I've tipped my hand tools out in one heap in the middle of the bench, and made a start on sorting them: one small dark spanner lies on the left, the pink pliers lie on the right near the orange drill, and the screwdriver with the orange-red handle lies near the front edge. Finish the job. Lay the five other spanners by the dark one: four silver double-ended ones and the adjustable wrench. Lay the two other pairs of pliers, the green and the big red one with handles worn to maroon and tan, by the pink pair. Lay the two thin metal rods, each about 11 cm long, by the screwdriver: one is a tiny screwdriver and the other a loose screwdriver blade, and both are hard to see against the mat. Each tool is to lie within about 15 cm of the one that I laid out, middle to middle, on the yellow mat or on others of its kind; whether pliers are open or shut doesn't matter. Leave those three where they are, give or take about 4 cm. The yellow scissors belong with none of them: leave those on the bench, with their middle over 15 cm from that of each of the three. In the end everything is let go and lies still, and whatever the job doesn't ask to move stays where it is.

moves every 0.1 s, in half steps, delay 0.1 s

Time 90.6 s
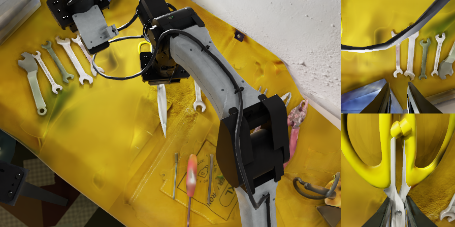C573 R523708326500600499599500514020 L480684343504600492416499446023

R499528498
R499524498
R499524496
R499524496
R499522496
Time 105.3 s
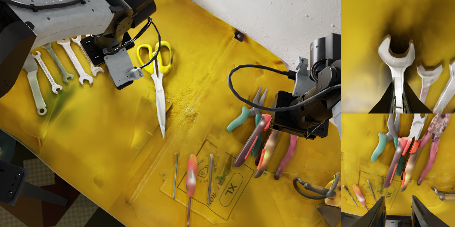C573 R582678293499600500597501477035 L491712341493599510416499446013

L499500498498500501513
hold
hold
hold
L494476493497500503500
L487456485493500506500
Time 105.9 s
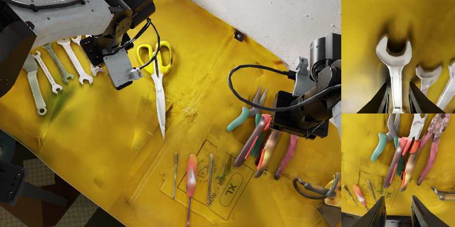C573 R582678293499600500597501477035 L490712341492599509416498446026

L487420485493500506500
L489388489495500505500
L494366493
L497356497503500497500
L499376498505500495500
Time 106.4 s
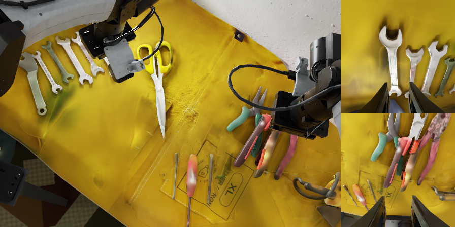C573 R582678293499600500597501477035 L490699341489599506416494446026

L500402500507500494500
L497438497
L495460495
L495470495
L498470499
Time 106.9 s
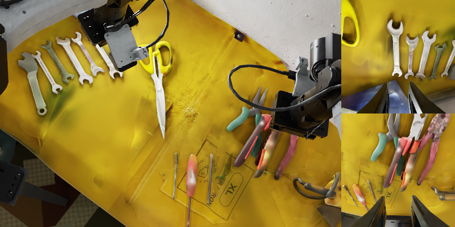C573 R582678293499600500597501477035 L491688341491599508416496446026

L500470500505500495500
L502470501505500495500
L502472501505500495500
L502478501505500495500
L500490500
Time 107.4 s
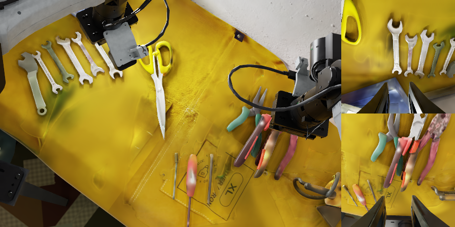C573 R582678293499600500597501477035 L491685341492599509416498446026

hold
L499506498
L499508498
L499506498
L500506500
L500506500
L500506500
L500506500
L500506500
L500506500
L500506500
L500506500
L500506500
L500504500
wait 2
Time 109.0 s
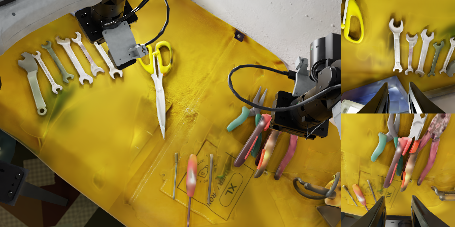C573 R582678293499600500597501477035 L491684341493599510416500446026

hold
hold
hold
hold
hold
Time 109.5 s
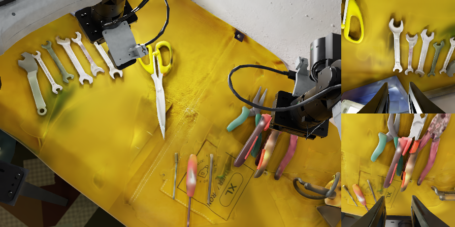C573 R582678293499600500597501477035 L491684341493599510416500446026

done
